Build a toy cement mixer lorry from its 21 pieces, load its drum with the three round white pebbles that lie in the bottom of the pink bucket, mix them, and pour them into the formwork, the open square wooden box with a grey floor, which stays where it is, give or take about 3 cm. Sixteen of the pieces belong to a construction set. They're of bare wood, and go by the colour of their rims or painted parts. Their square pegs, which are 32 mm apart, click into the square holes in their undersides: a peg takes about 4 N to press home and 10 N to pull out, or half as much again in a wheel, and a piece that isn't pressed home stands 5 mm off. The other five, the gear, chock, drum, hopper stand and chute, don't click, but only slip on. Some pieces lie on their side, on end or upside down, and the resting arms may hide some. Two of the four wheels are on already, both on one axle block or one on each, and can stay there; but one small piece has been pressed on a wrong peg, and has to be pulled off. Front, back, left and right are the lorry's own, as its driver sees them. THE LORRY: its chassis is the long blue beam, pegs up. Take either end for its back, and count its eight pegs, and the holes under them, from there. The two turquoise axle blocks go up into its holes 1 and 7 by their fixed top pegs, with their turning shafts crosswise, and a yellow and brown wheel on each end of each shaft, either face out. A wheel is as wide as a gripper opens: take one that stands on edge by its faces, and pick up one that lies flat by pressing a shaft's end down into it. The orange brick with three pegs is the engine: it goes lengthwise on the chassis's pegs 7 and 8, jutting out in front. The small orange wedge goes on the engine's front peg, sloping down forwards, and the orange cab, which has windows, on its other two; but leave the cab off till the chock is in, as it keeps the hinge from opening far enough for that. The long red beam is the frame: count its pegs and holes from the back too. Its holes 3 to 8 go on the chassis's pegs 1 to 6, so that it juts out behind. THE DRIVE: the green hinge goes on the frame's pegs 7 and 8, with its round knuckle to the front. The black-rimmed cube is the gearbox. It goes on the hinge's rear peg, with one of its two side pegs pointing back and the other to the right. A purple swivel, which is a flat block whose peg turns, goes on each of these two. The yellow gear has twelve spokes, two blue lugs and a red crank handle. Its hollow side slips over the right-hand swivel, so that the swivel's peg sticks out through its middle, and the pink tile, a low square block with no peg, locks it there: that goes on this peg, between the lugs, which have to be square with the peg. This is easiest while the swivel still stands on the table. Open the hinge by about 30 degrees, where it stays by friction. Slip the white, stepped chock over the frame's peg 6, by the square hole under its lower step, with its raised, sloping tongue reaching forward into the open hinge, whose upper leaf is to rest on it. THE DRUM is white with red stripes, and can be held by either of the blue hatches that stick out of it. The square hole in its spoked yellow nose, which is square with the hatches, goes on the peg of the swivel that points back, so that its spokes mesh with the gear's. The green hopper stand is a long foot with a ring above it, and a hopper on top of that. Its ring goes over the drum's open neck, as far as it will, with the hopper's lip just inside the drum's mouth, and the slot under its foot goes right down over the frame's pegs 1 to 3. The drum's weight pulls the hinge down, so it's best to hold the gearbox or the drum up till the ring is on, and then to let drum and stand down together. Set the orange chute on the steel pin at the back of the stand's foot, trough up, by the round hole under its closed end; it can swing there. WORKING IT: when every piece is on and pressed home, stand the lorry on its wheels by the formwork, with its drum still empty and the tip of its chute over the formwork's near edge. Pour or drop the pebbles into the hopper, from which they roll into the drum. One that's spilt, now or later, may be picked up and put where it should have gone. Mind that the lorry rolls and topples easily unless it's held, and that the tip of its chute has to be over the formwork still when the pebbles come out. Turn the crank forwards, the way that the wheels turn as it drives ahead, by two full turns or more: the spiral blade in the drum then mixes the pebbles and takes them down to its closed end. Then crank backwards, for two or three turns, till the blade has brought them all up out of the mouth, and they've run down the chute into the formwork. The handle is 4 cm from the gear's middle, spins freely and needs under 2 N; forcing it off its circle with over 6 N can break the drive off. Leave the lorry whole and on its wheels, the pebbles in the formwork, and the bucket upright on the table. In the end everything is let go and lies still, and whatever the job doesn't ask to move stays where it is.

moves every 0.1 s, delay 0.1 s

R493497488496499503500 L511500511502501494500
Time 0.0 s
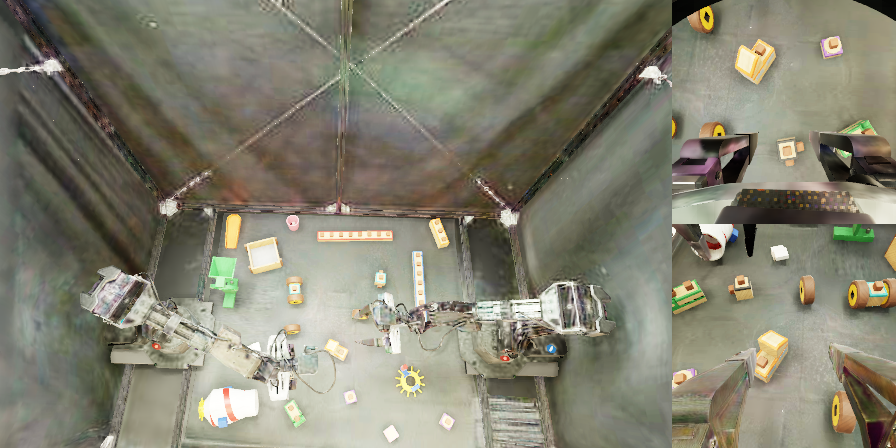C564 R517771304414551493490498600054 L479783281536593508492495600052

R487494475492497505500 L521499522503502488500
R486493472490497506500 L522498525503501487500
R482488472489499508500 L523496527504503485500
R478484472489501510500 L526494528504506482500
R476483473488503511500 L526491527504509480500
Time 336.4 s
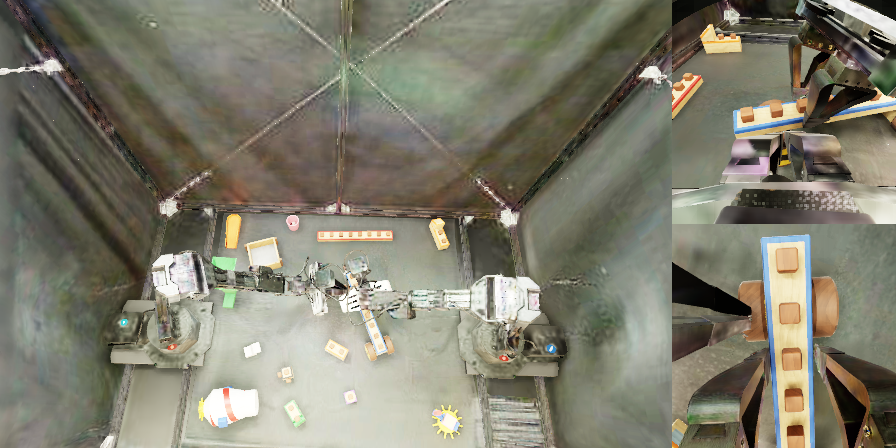C564 R524798335490594532594499535031 L515796339587548510488500599000

L500500497
L500501497
R501501499 L499498496
R502500498 L498495496
R502500497 L498493495
R502501498499501500490 L497490495
R503502498 L498488496
R503502498 L499485497
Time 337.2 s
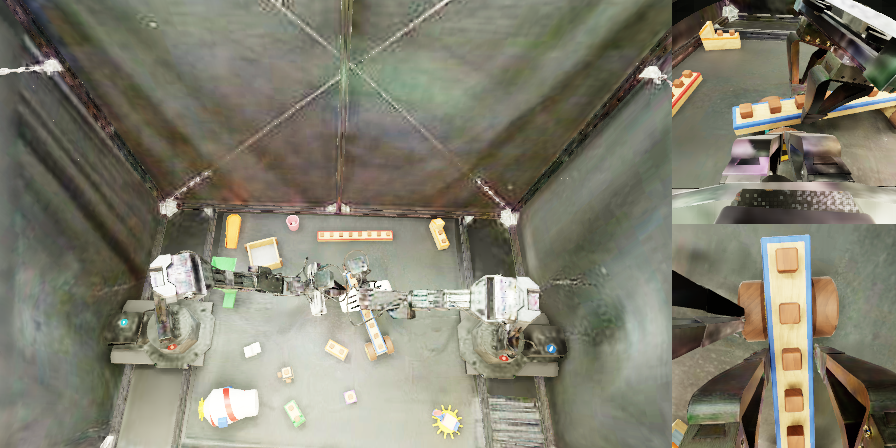C564 R524798335490594532594498535031 L513797338586551509489500599000

R504504498498502499490 L502484500500500496500
R504506498497501499490 L503485501500500496500
R504507498 L504485501500500496500
R505508498 L504485502500500496500
R506510497 L503486502500500496500
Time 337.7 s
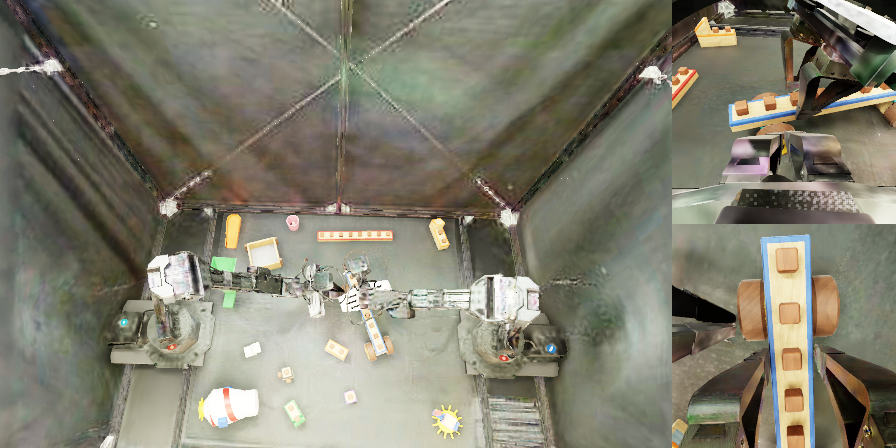C564 R523798335489594531594499534031 L513796337586551508490500600000

R507510497498501499490 L504485503500499496500
R508513497498501498490 L503489502500499497500
R510514497498501498490 L501494502
R509512497498501498490 L501496502
R509512496498501497490 L500498501
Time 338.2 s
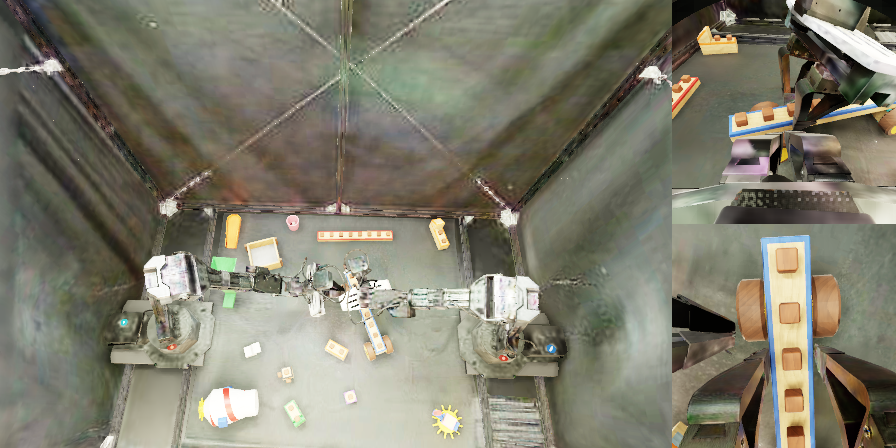C564 R523799336488594531594501534031 L513793337587548508490500600000

R509511495498501497490
R510512495498501497490
R510512495498501497490 L501499502
R510512495498501497490
R510512495498501497490
R510512495498501497490
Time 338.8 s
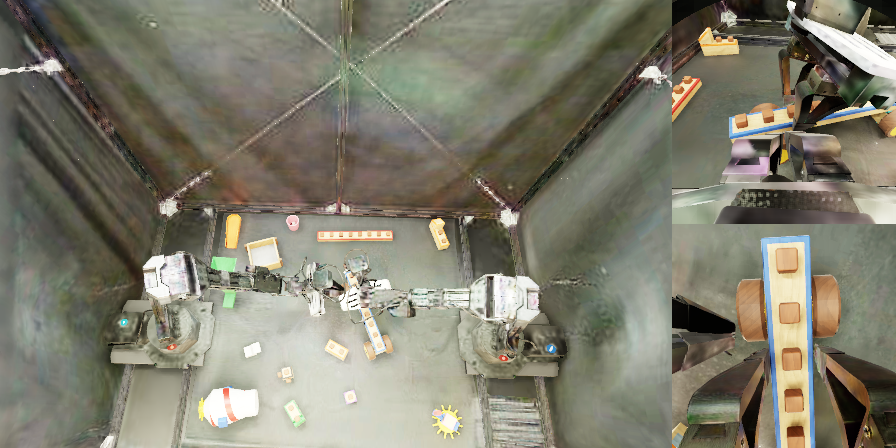C564 R523799336488594531594501534031 L513793337587548509490501599000

R510512494498501497490
R510511495498501497490
R510511495498501497490
R506507496498501497514 L495493498
R503503498498501496514 L489487495
R503503498498501497513 L483484494
L481486493
R500490496 L486494495
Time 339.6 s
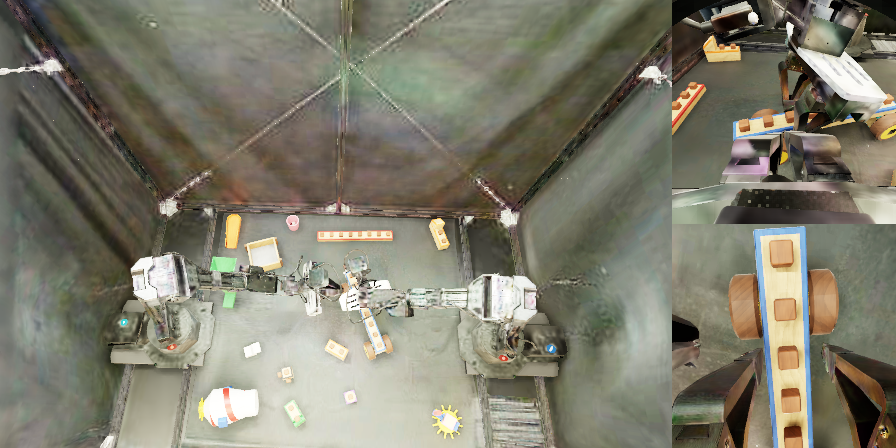C564 R524800336491595530594499534043 L510786336588547509489501599000

R501479493500500501500 L491501496
R501472492 L495505497
R500467491500499503500 L496505498
R499471496499496502500 L497505498
R499475501498494501500 L497505498
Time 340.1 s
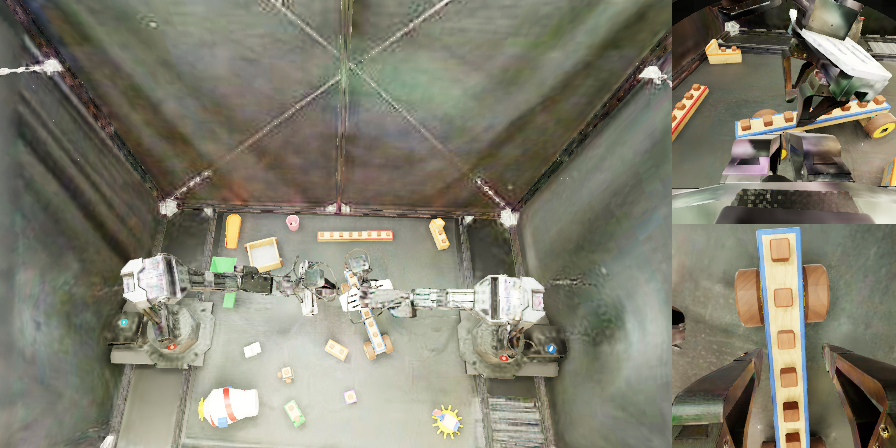C564 R524792334491595529594498535043 L508785336588547509490501599000

R498485510496489499500 L497504498
R497490519494486498500 L498503498
R497495526493485498505 L499501499
R497498527493484498505
R496499527493483499506
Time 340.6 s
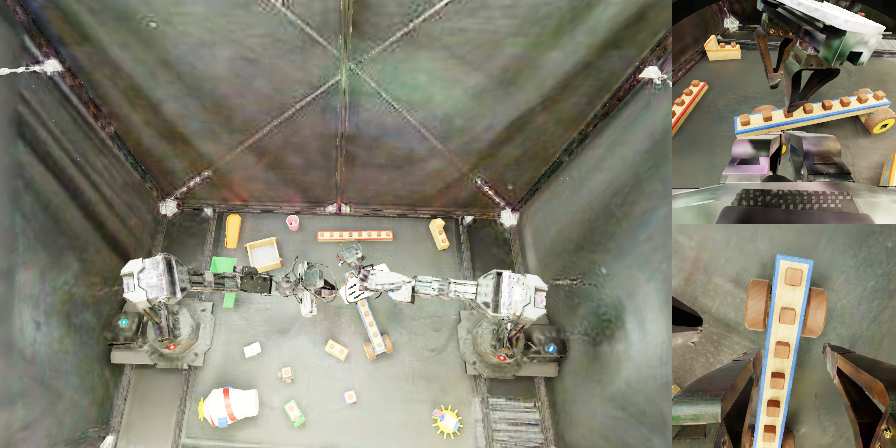C564 R523789340489597520584498555046 L508786335587548509490501599000

R495498528493483501500
R495496529493483503500
R494495530494483504500
R494496530495482505500
R493498529496482506500
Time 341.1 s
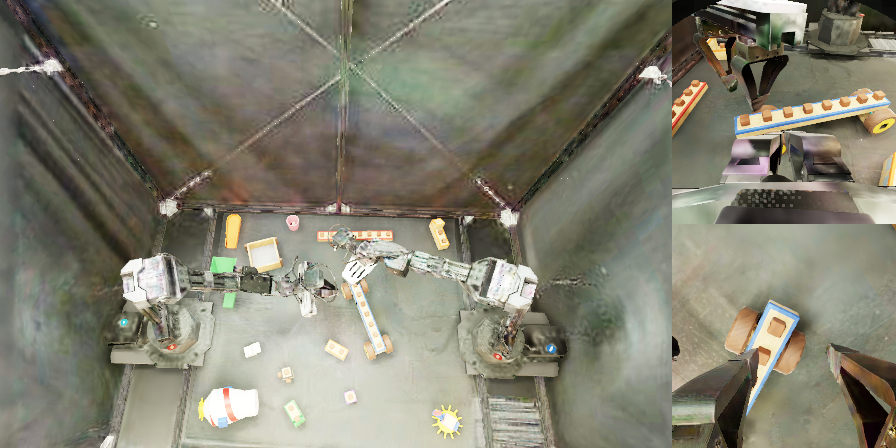C564 R521789354483598506560505580050 L508786335587548509490501599000

R493500529497483508500
R493503530498483509500
R492503531500483510500
R493504532501484511500
R493503533502485512500
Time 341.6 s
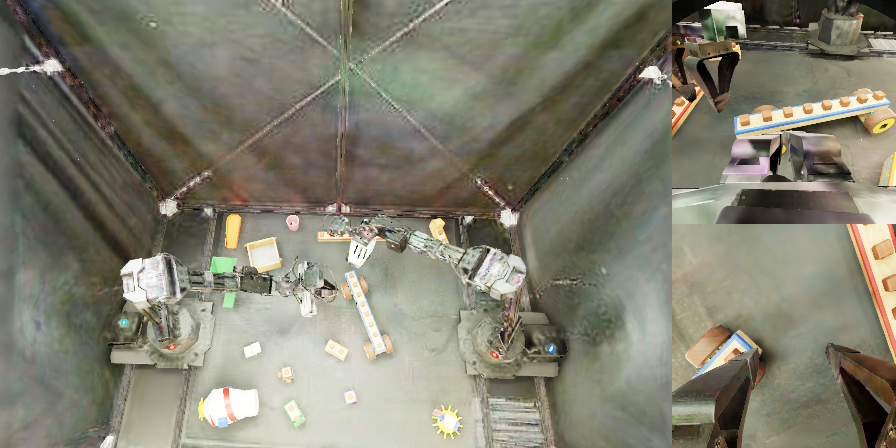C564 R519791366473596498534511593050 L508786335587548509490501599000

R494503535503485512500
R496502537504486512500
R497502536505487512500
R498499525503492509500
R498499521503494507500
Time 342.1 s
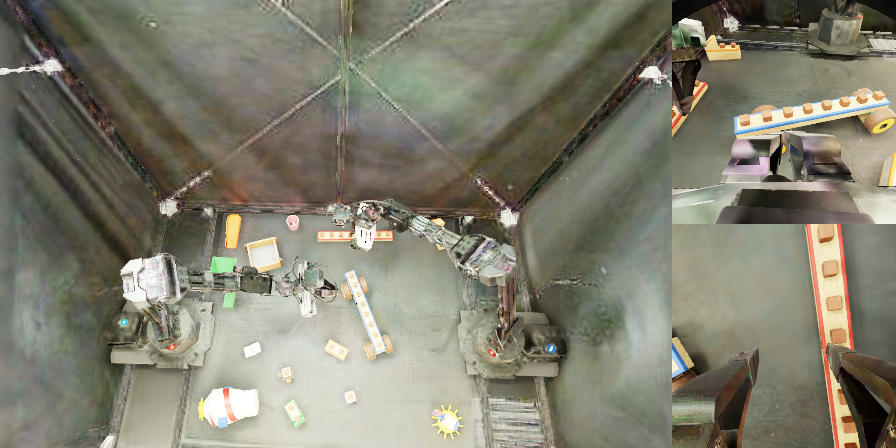C564 R518795381459591495506508599050 L508786335587548509490501599000

R496499518504494507500
R497499517504495507500
R498498515503497506500
R497499511501499505500
R495501506500500504500
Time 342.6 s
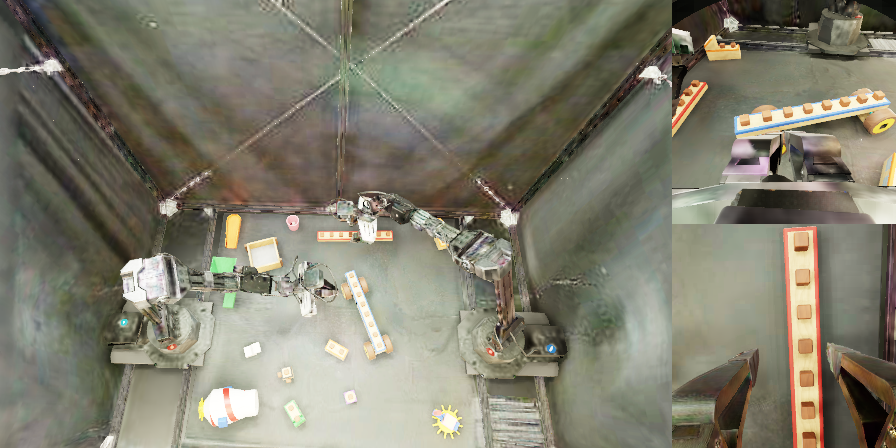C564 R517797387454589496497503600050 L508786335587548509490501599000

R494501504500500503500
R494502503500500503500
R494501504501500503500
R493501503501500503500
R494499502
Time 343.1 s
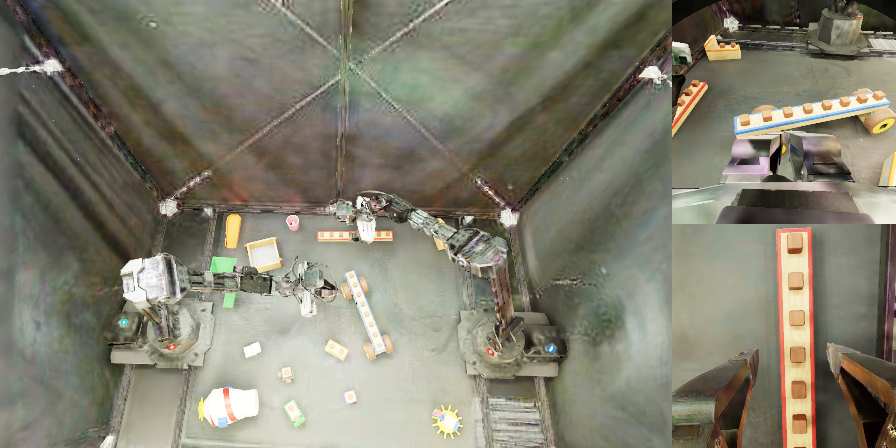C564 R516801389453588496496502600050 L508786335587548509490501599000

R496496501
R496494500
R497493500
R497494500
R497493500
R497494499
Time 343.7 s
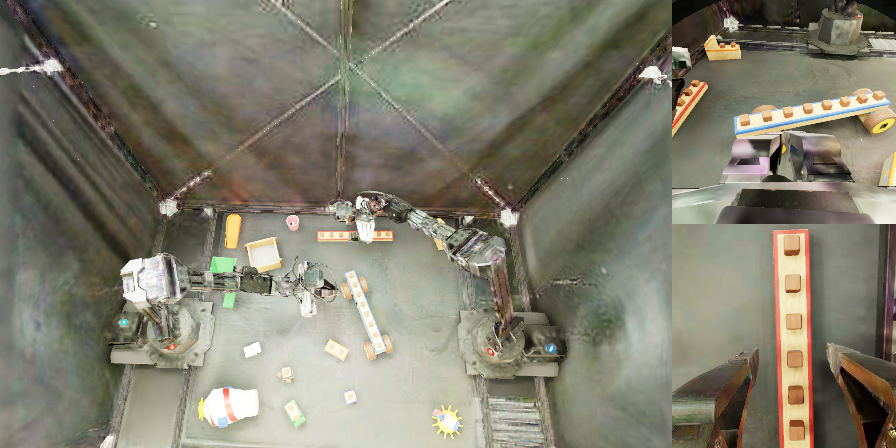C564 R515801389452588496496502600050 L508786335587548509490501599000

R498494500
R499495500
R499496501
R499496500
R500496501
R499496501
R500497501
R500497500
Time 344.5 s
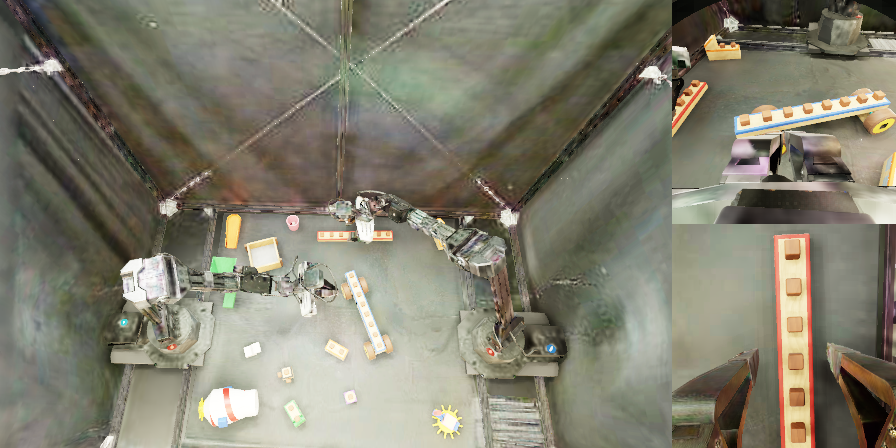C564 R515800389451587496496502600050 L508786335587548509490501599000

hold
hold
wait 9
R498504501
R495508503500502500500
R492512503
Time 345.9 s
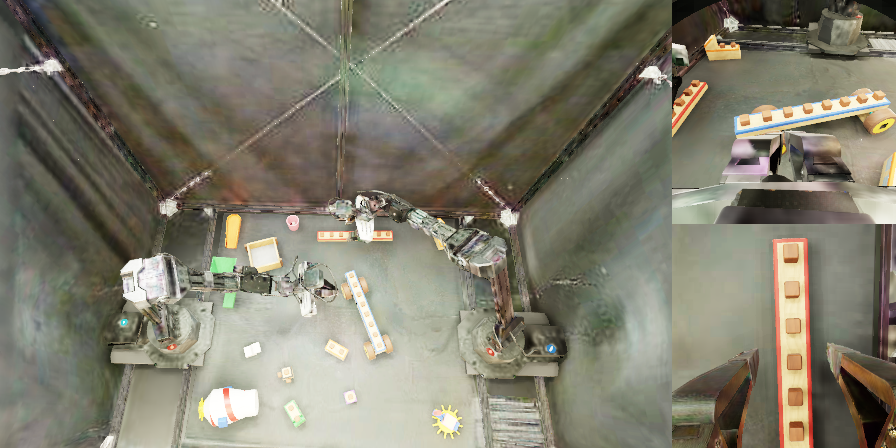C564 R514799390451587497496501600050 L508786335587548509490501599000

R492520502
R492524498
R492525496
R493523495497500499500
R495519496
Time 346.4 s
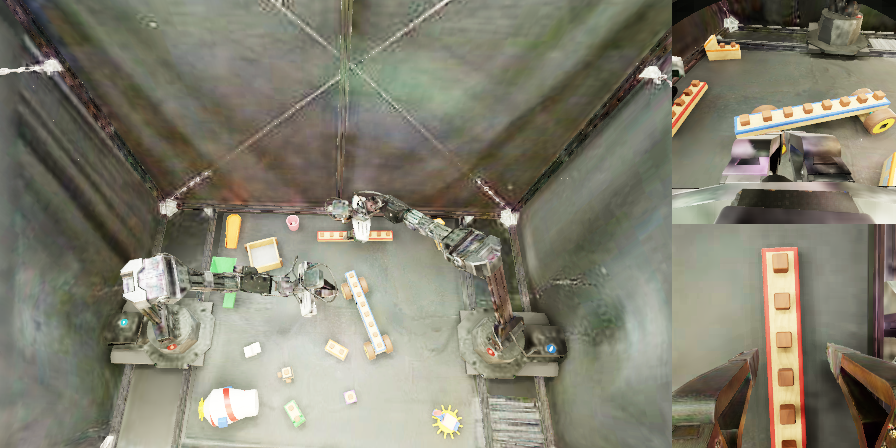C564 R511802391450586499497500600050 L508786335587548509490501599000

R496517497
R496518497
R495519497
R495520495
R497518496
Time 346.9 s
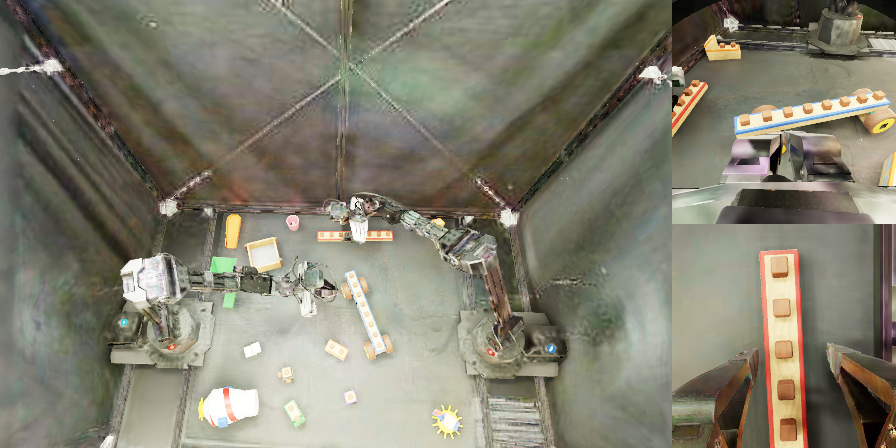C564 R510805391449586499498500600050 L508786335587548509490501599000

R498516496
R499514497
R499513496
R499513496
R499512496
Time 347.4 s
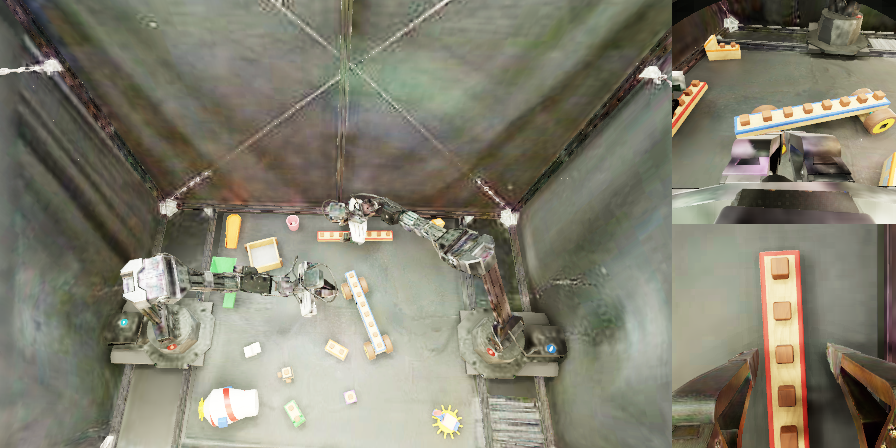C564 R509807391450586498498501600050 L508786335587548509490501599000

R500510497
R500506498
R500502499
hold
hold
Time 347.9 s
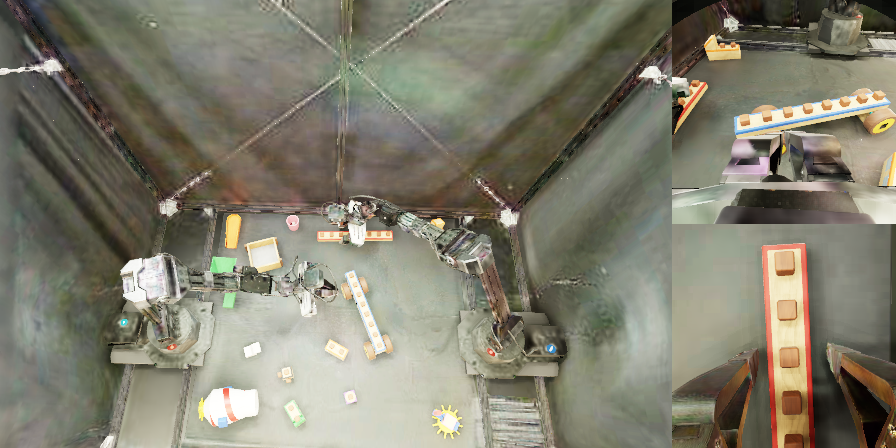C564 R509809390450587497498502600050 L508786335587548509490501599000

hold
R500501500500501500460
R500501500500501500460
R501501499500500500463
R501501499500500499470
R501501499500500499470
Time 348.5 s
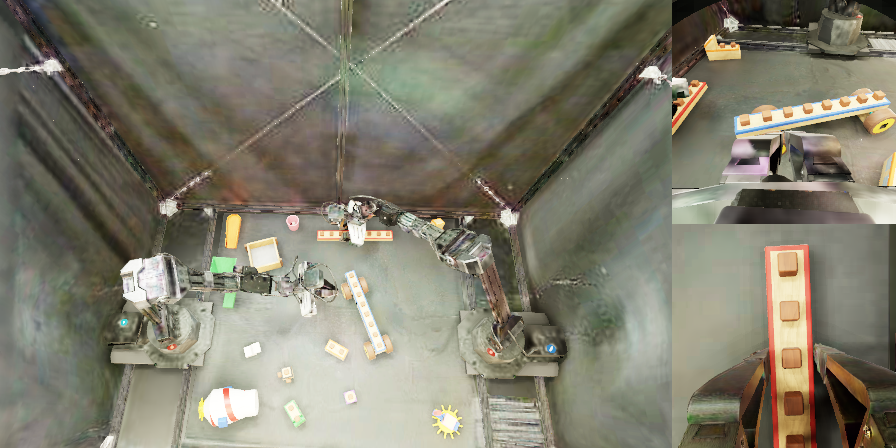C564 R509809391450587498498502600031 L508786335587548509490501599000

R501501499500500499470
hold
hold
hold
R501502498
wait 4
R501485497 L493493511503495505514
R501470495499500498490 L485484523506490511511
R501459488498503497490 L479478524506488513519
R498450483498505497490 L478475521504489512512
R496453482499504497490 L481479514502491510507
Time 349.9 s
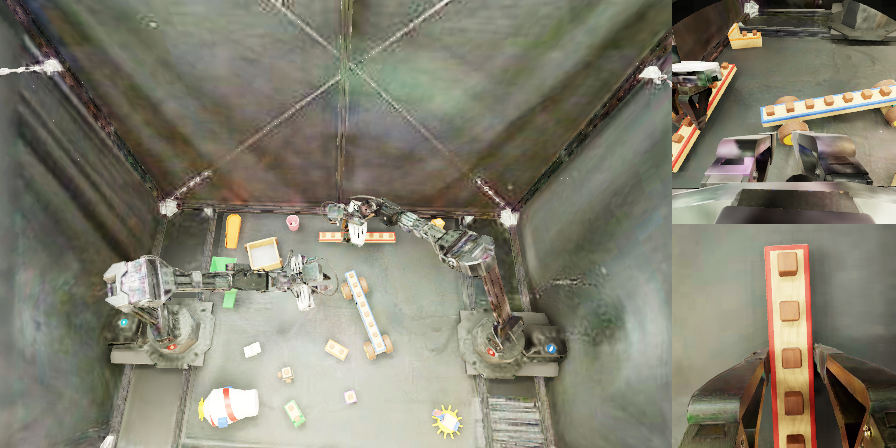C564 R510802386455589495503507600031 L500782343577560522478492597021

R498459477498506495490 L477479509501492511514
R501462474498509493490 L473478507500493512513
R502463475498509494490 L474477504499493511507
R502471472499509494490 L473478498497495511514
R504480470500511493490 L469479495496496512514
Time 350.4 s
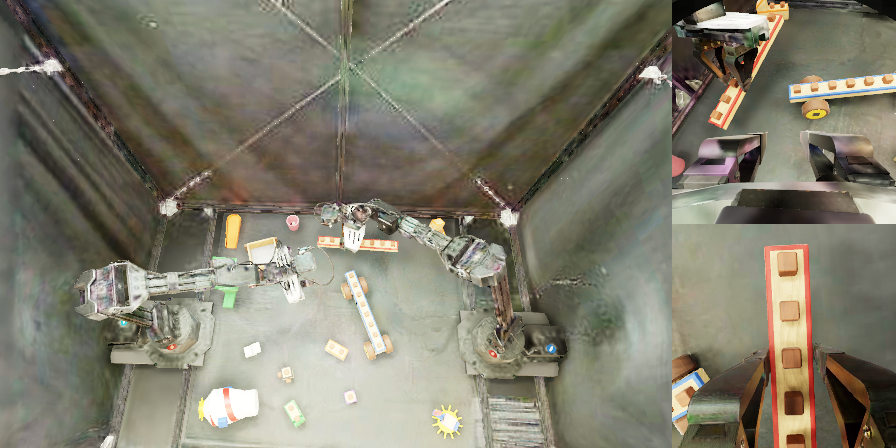C564 R510791374465594495517512598031 L487774346561573530469488594039

R505486469500511493490 L468478492496496512508
R506487469501511494490 L468479489495497511506
R507489471502511494490 L469480486495499510505
R508490471502512494490 L468481484494500511500
R506490481502507496490 L480486489496500507500
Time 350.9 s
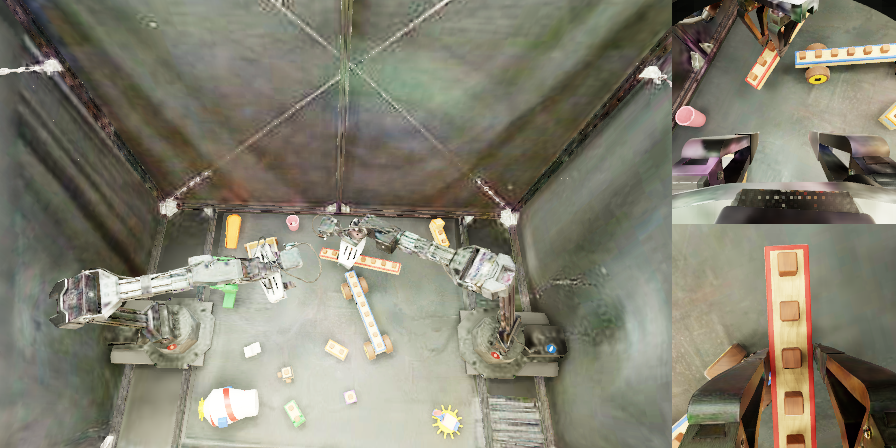C564 R512789360476597500538510592031 L471766341546585525467490594051

R506490482503507497490 L481487487496501506500
R508491480503510496490 L477486484495502507500
R510490476504512496490 L472482481494503509500
R506491481503507498490 L481487487495502506500
R507491482504507498490 L481488485495503506500
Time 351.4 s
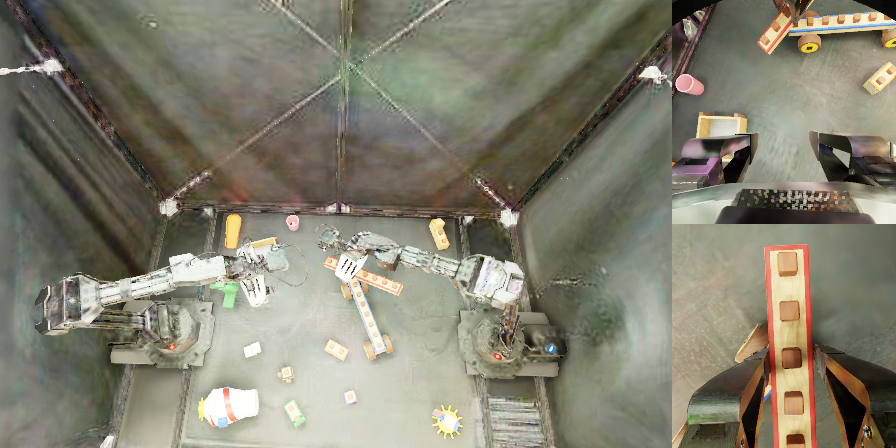C564 R514787350483598505550505586031 L460760334537591518469494595051

R510492483505510498490 L477487483494504507500
R511490480506512498490 L472484480494504508500
R507492483504507499490 L481489486496503505500
R510490481506510499490 L493494493498502503500
R515489477508516499490 L501498498
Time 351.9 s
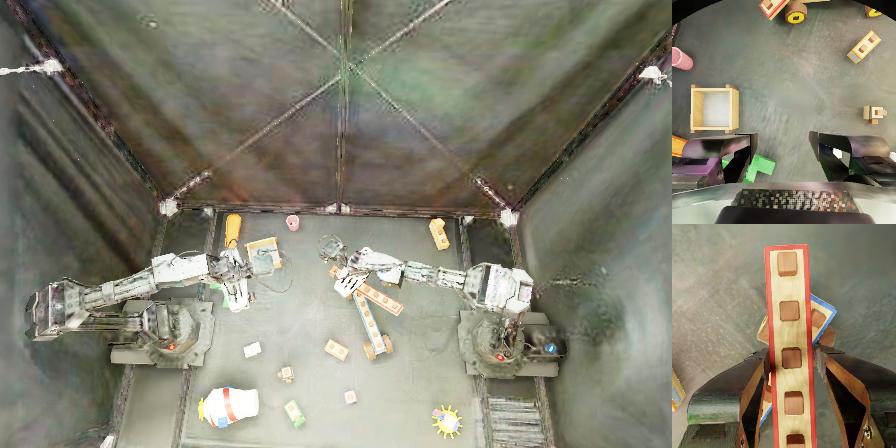C564 R517786343488599512563499578031 L450756328530595511473498596051

R517487473511518501490 L504498500
R517486471511517503490 L504499500
R517488475512516505490 L504500500
R516490479512516507490 L504499500
R515495479512515509490 L504500500
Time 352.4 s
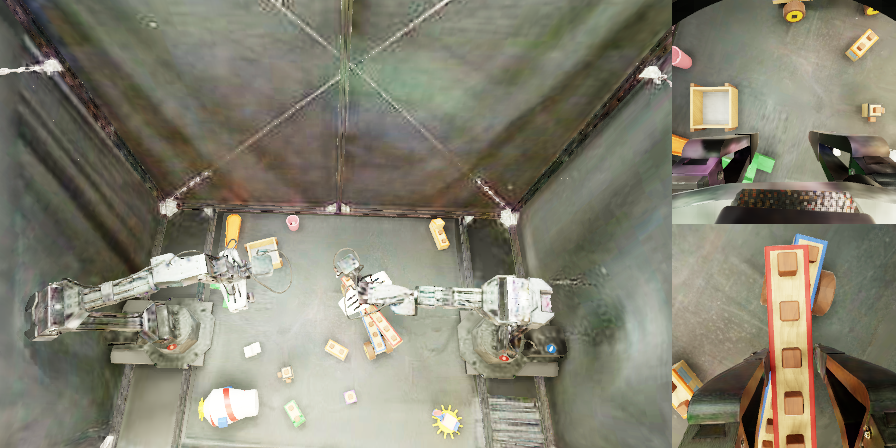C564 R524782329491595530585492552031 L450755328529595510473498596051

R513498480511514509490 L502501499
R509499488508508506490 L501501500
R506503492507505505490
R505505495506505506490
R505506496505504505490
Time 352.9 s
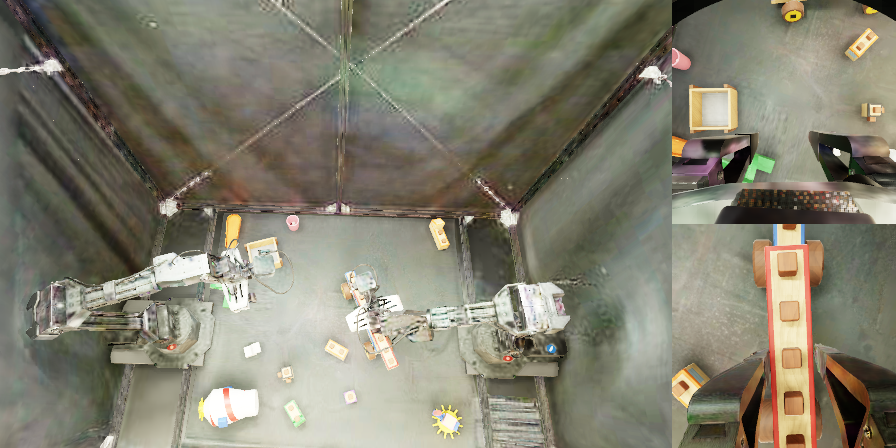C564 R527784322487590542593497536031 L451756328529595510474498597051

R503506498503501503490
R502506502
R502507503
R502508503
R502510503
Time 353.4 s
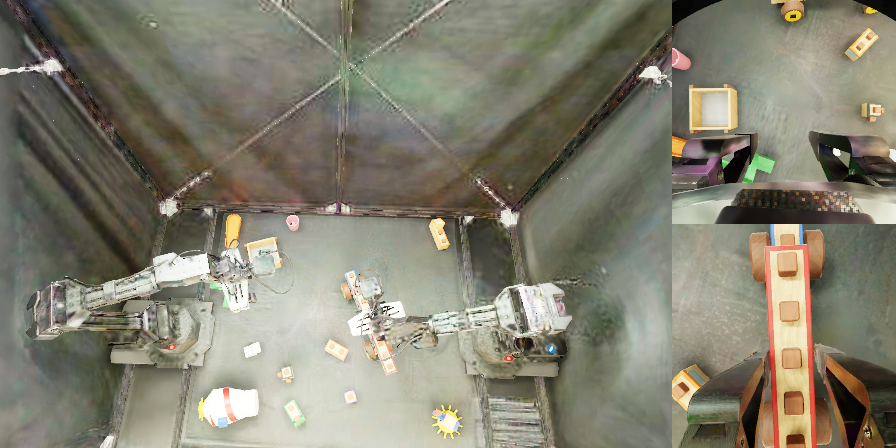C564 R528786321484589544594500535031 L451756328529595510474498597051

R502510504503499498490
R503509504503500498490
R503507503502500498490
R502506502
R502505503
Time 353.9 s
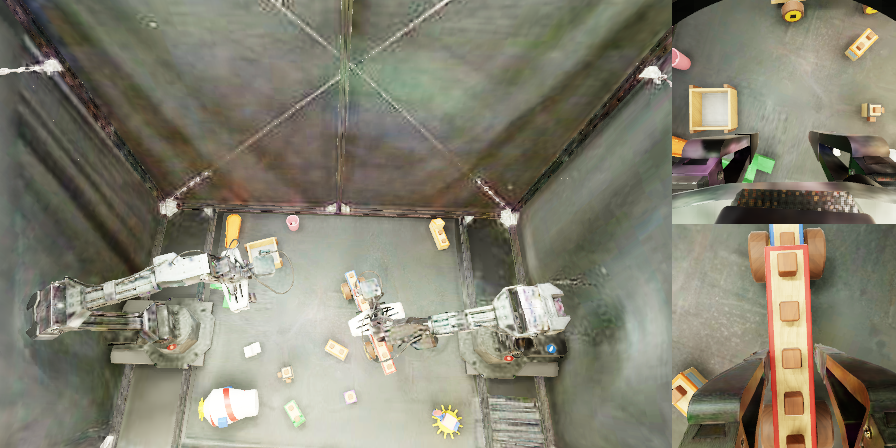C564 R528787321484588544594500534031 L451756328529595510474498597051

R502505503
R502505503
R502504503
R501502502
hold
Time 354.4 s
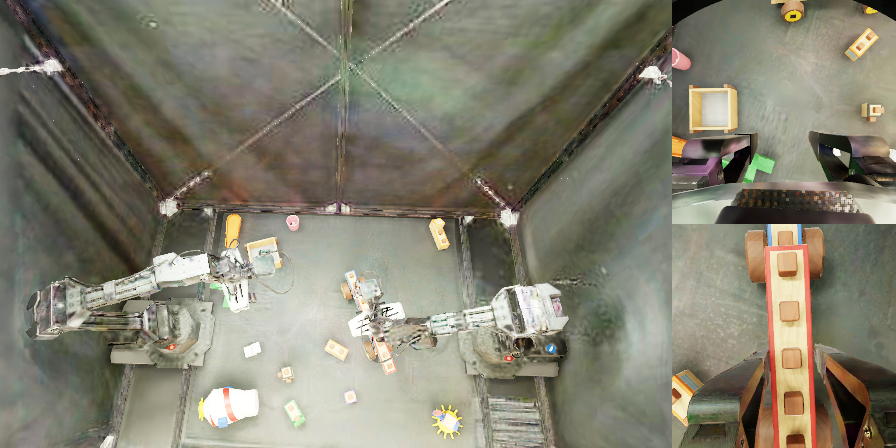C564 R528788321485588545594498535031 L451756328529595510474498597051

hold
hold
R501503502
R501504503
R500505502
R500505501
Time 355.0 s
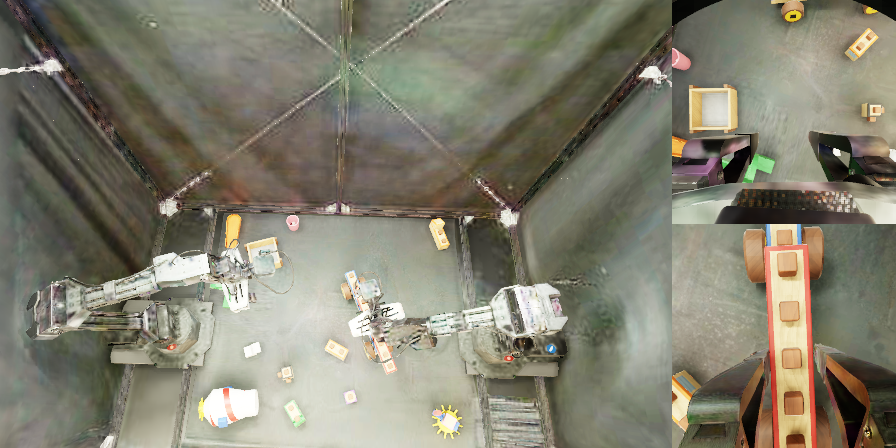C564 R528790321485588545594498535031 L451756328529595510474498597051

R500503501
R501502501
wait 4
R499500501
R498500501
R498501501
R500502501
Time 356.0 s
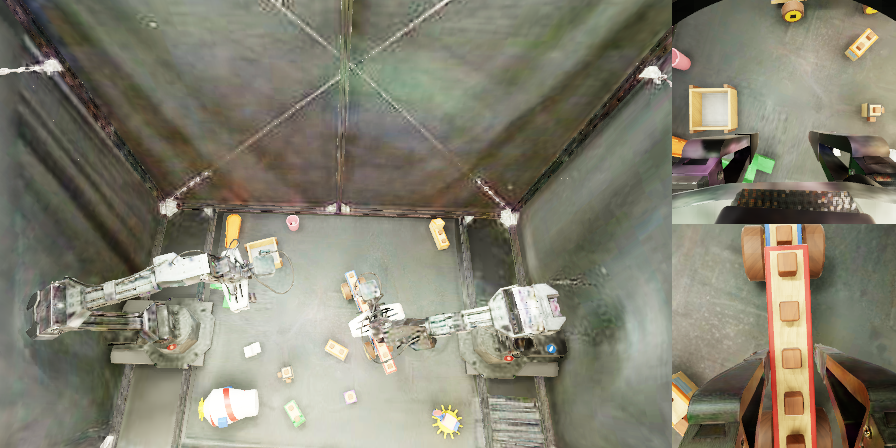C564 R528791321485588545594498535031 L451756328529595510474498597051

R499503501
R500504501
R500503501
R501502501
R501502500
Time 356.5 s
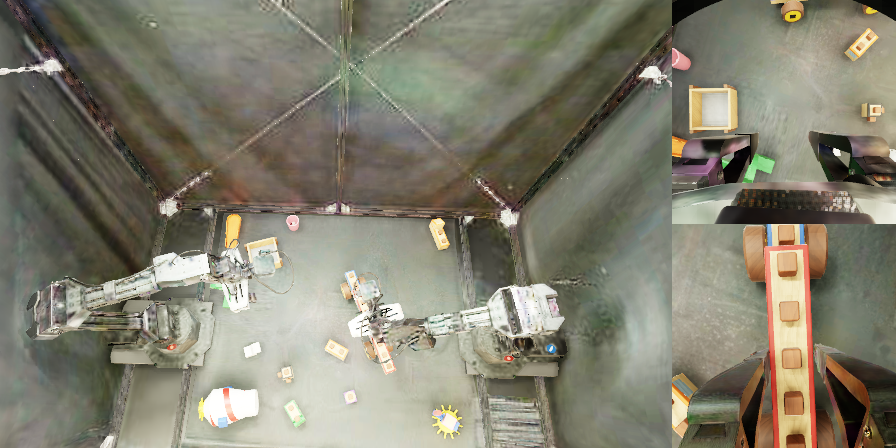C564 R528792322484588546594499535031 L451756328529595510474498597051

R501502500
R501502500
R501502500
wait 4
R500502500
R500504499501499501490
R500506499
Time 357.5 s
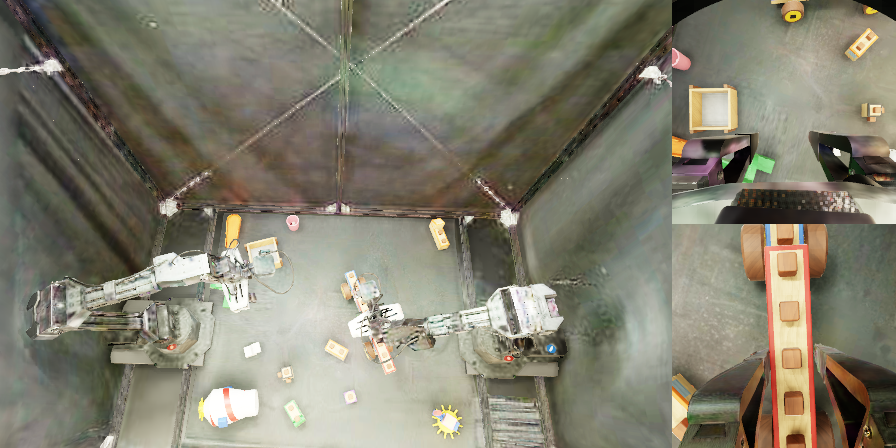C564 R528793322484588545594499535031 L451756328529595510474498597051

R500505499
R502508498
R504511496499500498490
R505513494498501497490
R507515494497501496490
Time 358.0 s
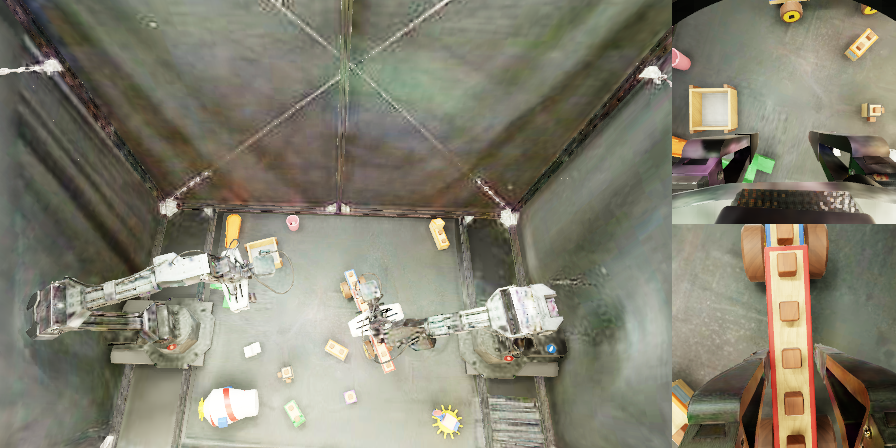C564 R528793322483587547594500535031 L451756328529595510474498597051

R508517493497501496490
R509519493496502495490
R511522492496502495490
R511524491496502494490
R511524491496502494490
R513525490495502493490
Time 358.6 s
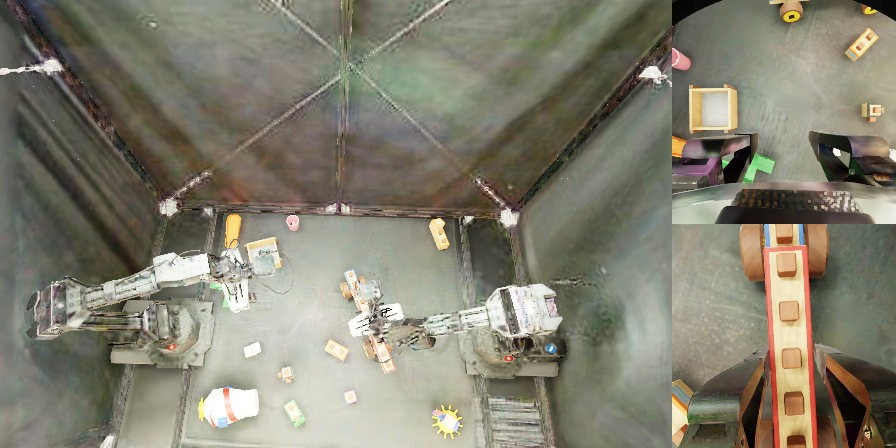C564 R528794322483587546594500534031 L451756328529595510474498597051

R514527490495502493490
R514527490495502493490
R515529489495502492490
R516529489496502492490
R515529489496502492490
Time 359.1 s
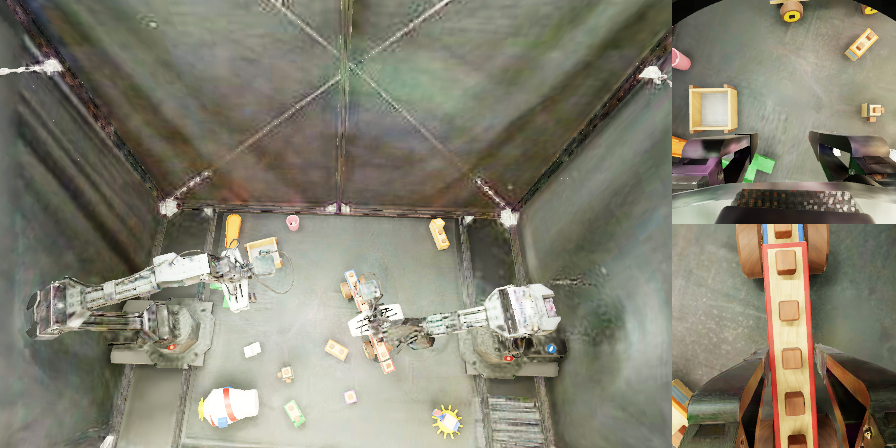C564 R528795322484588545594500533031 L451756328529595510474498597051

R500500500500500500490
R500500500
R502503500
R502504498
R502504498
R502503498499500499515
R502503498500500499515
R502503499500500499513
hold
R502490495
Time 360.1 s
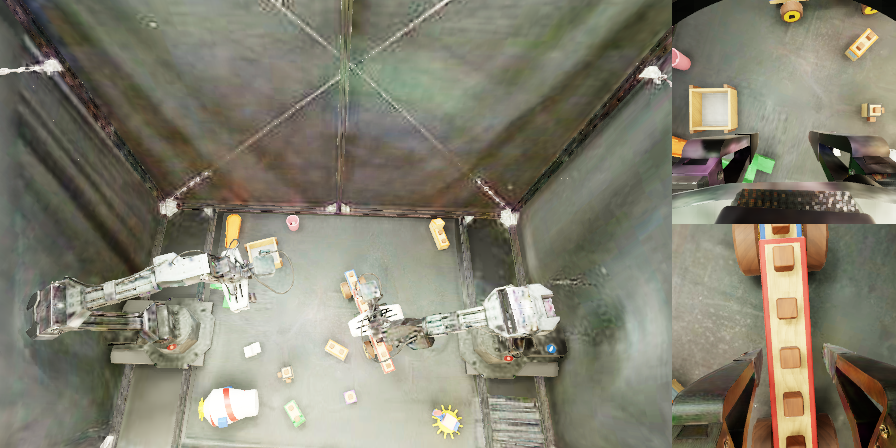C564 R529796322485588544594500533044 L451756328529595510474498597051

R503479489
R503470486
R500464486500497502500
R501465496500494499500
R502467504500491496500
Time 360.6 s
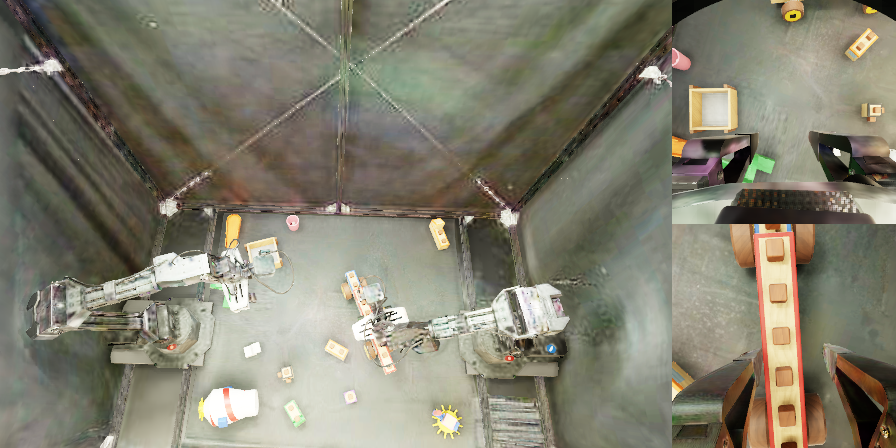C564 R532788318488589544593495536044 L451756328529595510474498597051

R504476513500487494500
R506484520500485492500
R506489523500484492500
R507492524500484491500
R508494523500483491500
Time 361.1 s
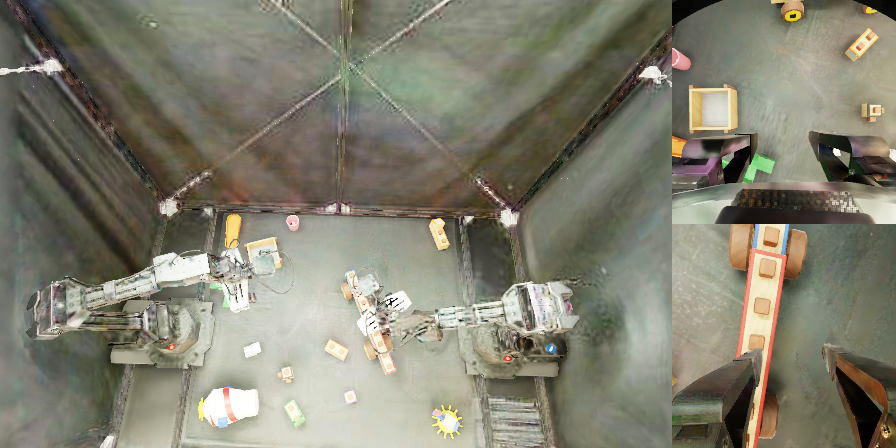C564 R536784326492591541579481558044 L451756328529595510474498597051

R509495523500483491500
R510495522499483492500
R511496522499483492500
R512496523499483492500
R513496522499483492500
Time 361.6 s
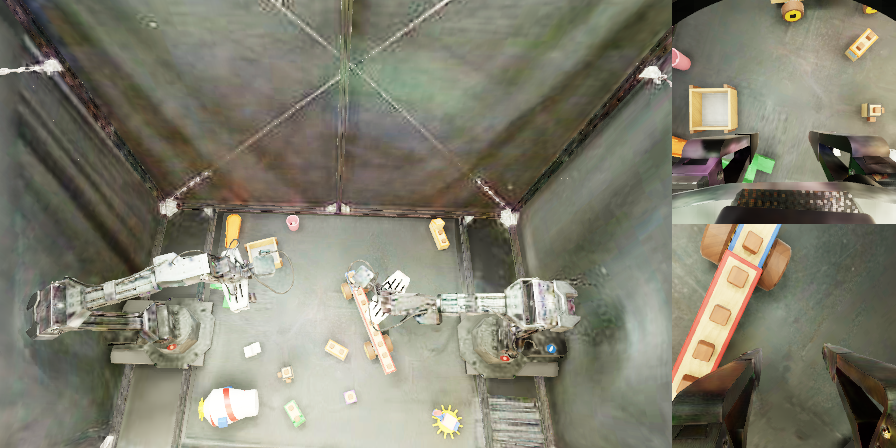C564 R541785335496593538555470578044 L451756328529595510474498597051

R513496521499483493500
R513496521498482493500
R513495520498482493505
R514496520498482493505
R513496519498482494500
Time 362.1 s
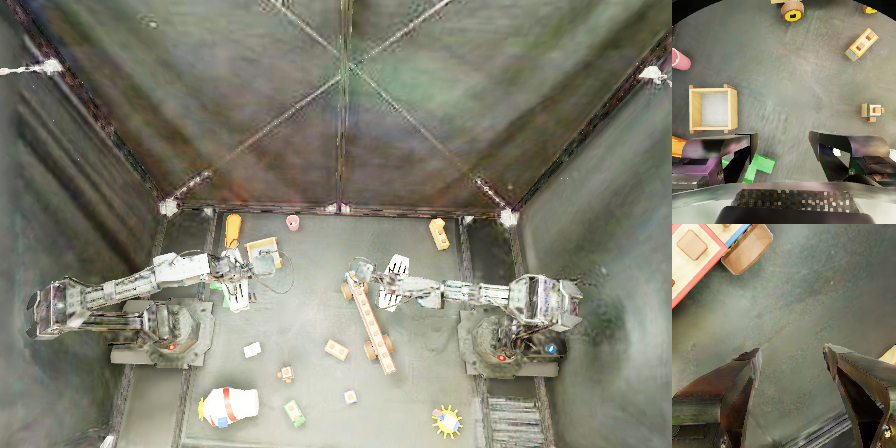C564 R547785344500594534524467592047 L451756328529595510474498597051

R514496520498482494500
R514496519498482495500
R514495518498482495500
R515496518498482495500
R515496518499482495500
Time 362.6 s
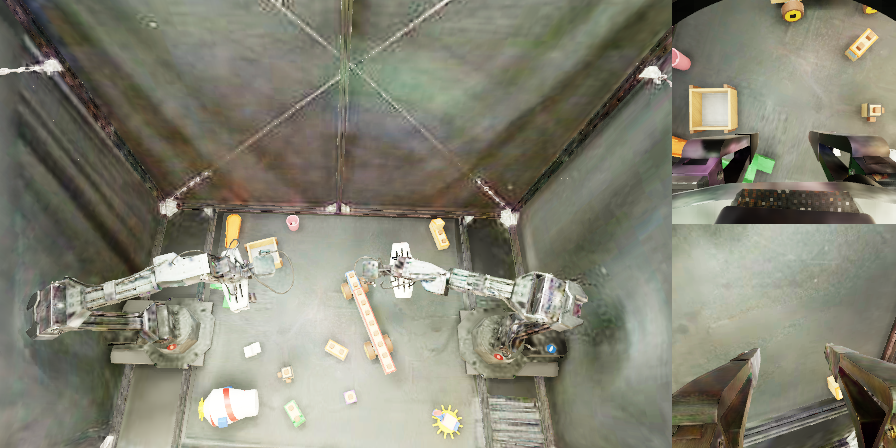C564 R554785353501595530490471595048 L451756328529595510474498597051

R517497517498482496500
R516496517498481496500
R516495517498481496500
R516496516499481496500
R517496515499481496500
